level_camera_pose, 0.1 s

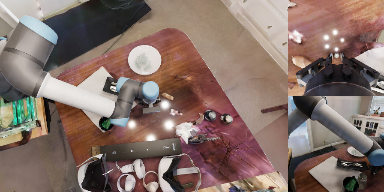R 31 929 208, 0 100 0, -99 0 -15, 30. Camera 948, 0 96 27, 100 0 0
R508732302500600500401500485030

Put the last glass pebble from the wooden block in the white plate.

R508732302499600500401499485000
